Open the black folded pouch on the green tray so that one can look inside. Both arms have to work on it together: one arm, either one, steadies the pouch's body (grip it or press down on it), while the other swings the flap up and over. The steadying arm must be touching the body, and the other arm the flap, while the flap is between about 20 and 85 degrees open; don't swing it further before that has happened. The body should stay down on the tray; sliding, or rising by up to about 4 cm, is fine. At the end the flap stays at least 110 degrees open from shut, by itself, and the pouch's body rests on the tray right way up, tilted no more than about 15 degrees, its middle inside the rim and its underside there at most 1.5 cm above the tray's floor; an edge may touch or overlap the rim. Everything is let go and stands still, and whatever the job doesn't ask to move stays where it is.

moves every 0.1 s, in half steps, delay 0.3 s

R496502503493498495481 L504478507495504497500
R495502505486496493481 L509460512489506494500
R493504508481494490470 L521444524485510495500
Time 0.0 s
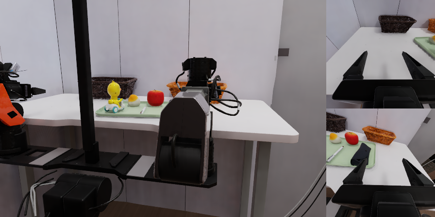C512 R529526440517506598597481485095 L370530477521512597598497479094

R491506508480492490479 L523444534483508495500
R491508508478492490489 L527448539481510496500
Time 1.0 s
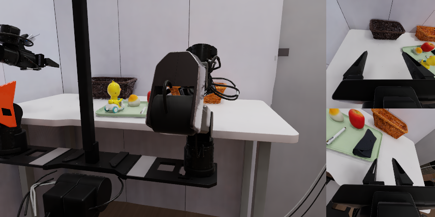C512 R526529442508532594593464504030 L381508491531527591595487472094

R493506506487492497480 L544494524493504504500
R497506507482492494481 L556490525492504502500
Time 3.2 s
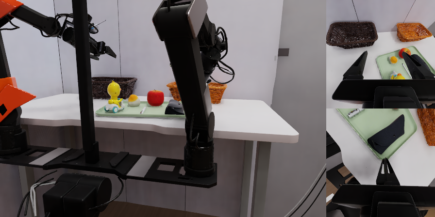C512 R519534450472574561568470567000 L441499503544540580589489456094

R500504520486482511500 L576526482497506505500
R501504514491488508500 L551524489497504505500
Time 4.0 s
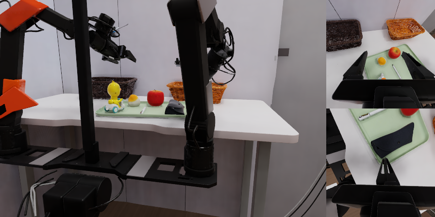C512 R518535455453576545554485583000 L462504498547542577587491452094

R510506529494484520500 L569534469499506504500
R506506521493492514500 L545532478499504504500
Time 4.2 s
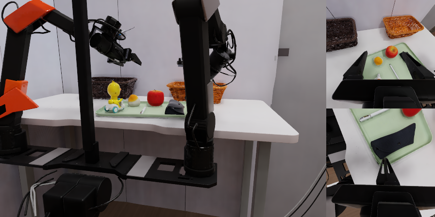C512 R518535456449575543552487585000 L466506497547543577587492451094

R511508522495494515500 L543534479499504504500
R512506526500490518500 L549532471499504504500
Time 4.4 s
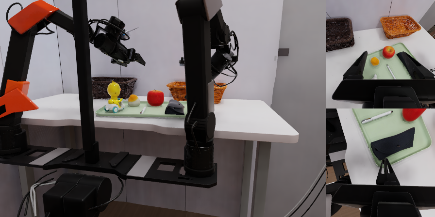C512 R518535458442572538546490588000 L472507494549543576586492449094

R515510534499490523500 L564540462499506504500
R511510522497494515500 L542536475499504504500
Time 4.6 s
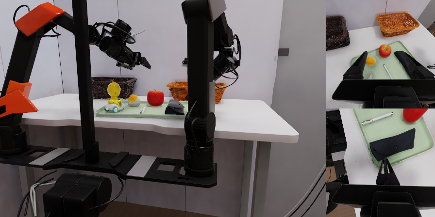C512 R519535459438570536544493589000 L475510492549544575585493448094

R515510523499496516500 L538538476499504506500
R518508529505494522500 L544538468
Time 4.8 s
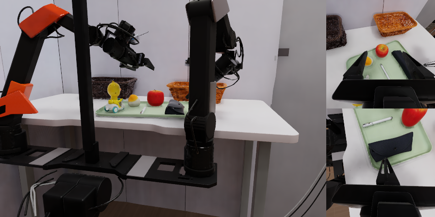C512 R520536462432565534540495591000 L482512489551544574584493447094

R524516536501494524500 L556542457499506504500
R517516525497498517500 L537540472499506506500
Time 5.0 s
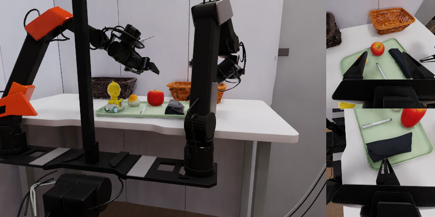C512 R520536464428562532538496592000 L485515487550545574584495446094

R514514519499502513500 L533540475499504504500
R514508519503500514500 L540540465501504504500
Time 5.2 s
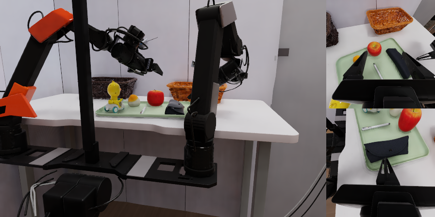C512 R522537467423556531536497593000 L490517483552544573583495445094

R517510521505500515500 L550546455501506504500
R513510516500502510500 L534542468499504504500
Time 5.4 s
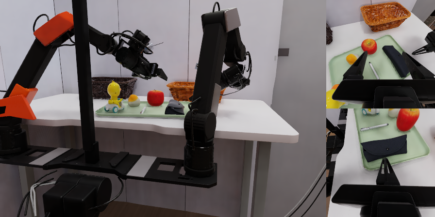C512 R523538469421553531536499593000 L493520481552545573583496444094

R508506507 L529544473499504504500
R503502504 L530540469
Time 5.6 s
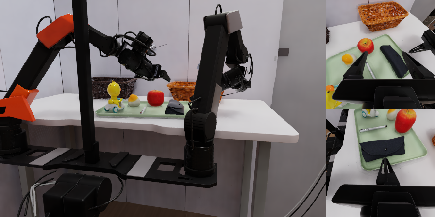C512 R525538471418548531535498594000 L498523477553545572581496442094

L531538465501504504500
L526540468499504506500
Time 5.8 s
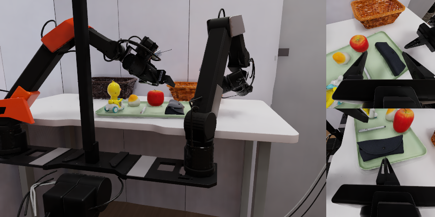C512 R525540471417547531535500594000 L500527475553546571581498441094

L518532480
L513524485500502502500
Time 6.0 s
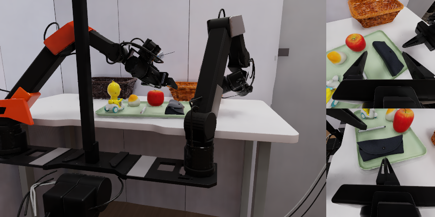C512 R525540471417547531535500594000 L503529471554545571580497440094

L511522485
L509520486
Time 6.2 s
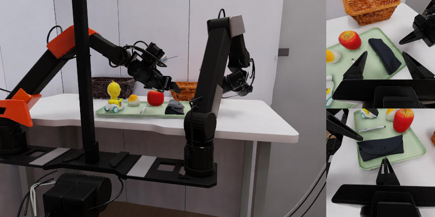C512 R525540471417547531535500594000 L505531469554546570580499440094

L510520488
L508518488
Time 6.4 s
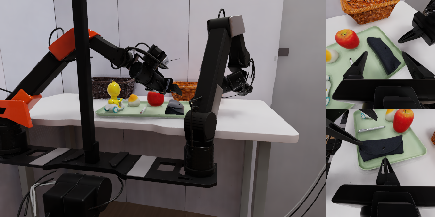C512 R525539471417547531535500594000 L506533468554546570579499439094

L508518488498502502500
L508518488
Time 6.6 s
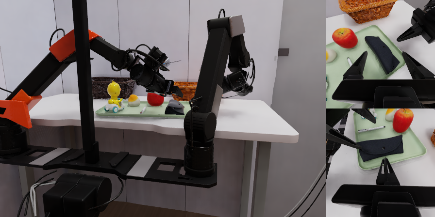C512 R525539471417547531536500593000 L507534467555546570579499439094

L507512492
L503510495
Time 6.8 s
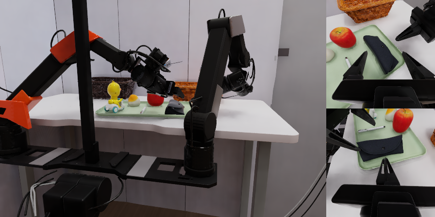C512 R525539471417547532536500593000 L508535466555546570579499439094

L500508498
L500506498
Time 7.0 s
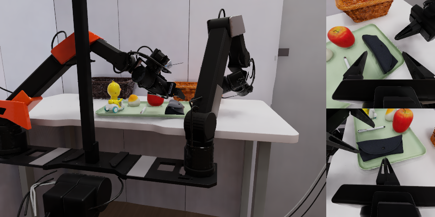C512 R525539471418547532536500593000 L509536465555546570579499439094

L500506498
L500506498
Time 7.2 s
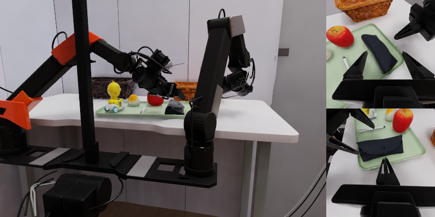C512 R525539471418547532536500593000 L509536465555546570579500438094

L500506498
L499506496
L500506498
L500506498
L500506498
L500506498
L500506498
L500508498
L500506498
L500506498
L500504498
L500504498
L500504498
L500504498
L500504498
L500504498
L500504498
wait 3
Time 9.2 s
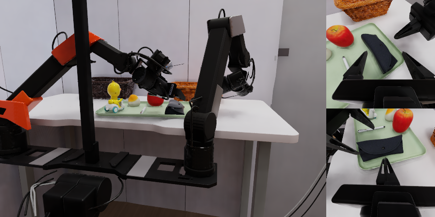C512 R525539471418547532536500593000 L509536465555547570579499438094

R498504500 L494520501500502500500
R494508501 L491538504500504500500
R490512500 L489546504500502502488
R488514501 L491542506500500502488
R488514501 L497530507502500500487
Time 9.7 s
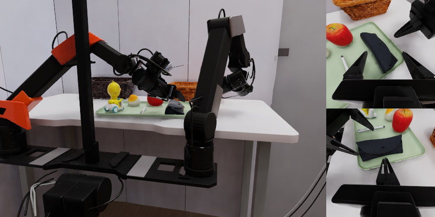C512 R526540472418547532536499593000 L508541464556547568578499437094

R489512498 L501526504502500500492
R489512498 L500524502500500502492
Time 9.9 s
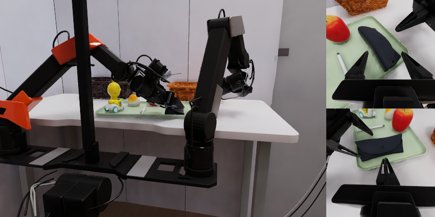C512 R525541472418547532537500593000 L507544464556547568578499437083

R488512501 L502518502500500502495
R488514501 L502514502
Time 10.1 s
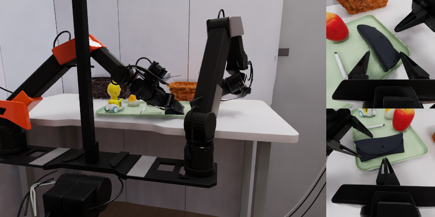C512 R524543472418547532537499593000 L508546464556546568577499437076

R488514501 L500514502
R484514499 L498514502
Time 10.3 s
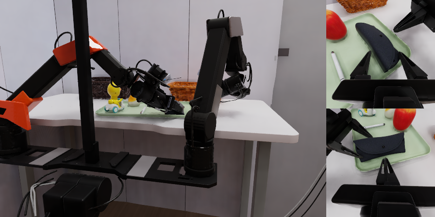C512 R523544472418547533537500593000 L508547464557546568577498437073

R477516499 L498512502
R475512499 L498512502
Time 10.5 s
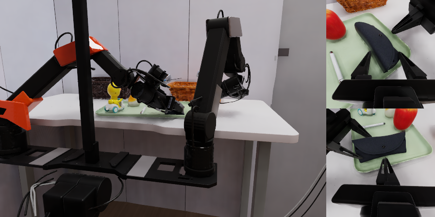C512 R522545473418547533537499593000 L508547464557546568577498437072

R477504499 L498510502
R480496500 L496510503
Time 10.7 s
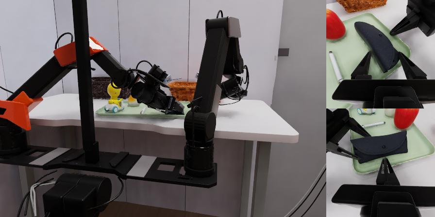C512 R521547473418547533537500593000 L509548464557546568577498437072

R482490500 L496510503
R484484499 L496510503
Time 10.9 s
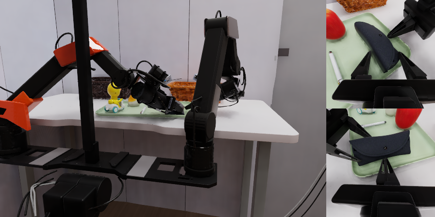C512 R519548473418547532537501593000 L509548464557546568577498437072

R481480498 L498510500
R481474498 L498510500
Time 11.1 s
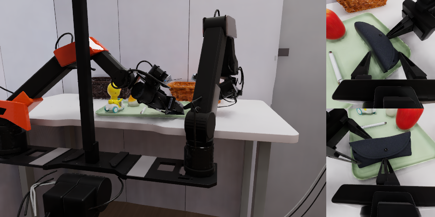C512 R517547473418547533537500593000 L509548464557546568578498437072

R481468498 L498510502
R482466504 L498510502
